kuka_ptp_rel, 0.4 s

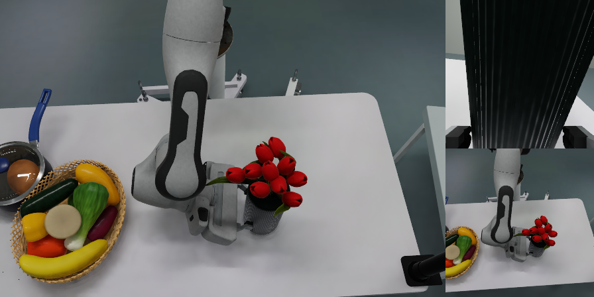R joints 29 50 -15 -95 89 102 -105, 580 341 76, -19 91 -38, 96 26 12, 78. Camera 894 368 967, -45 -13 -88, -30 96 1

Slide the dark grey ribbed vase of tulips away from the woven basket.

PTP_REL {A1 3.27, A2 1.09, A3 2.57, A4 2.95, A5 -3.20, A6 0.17, A7 1.56}
GRIP(77.8)
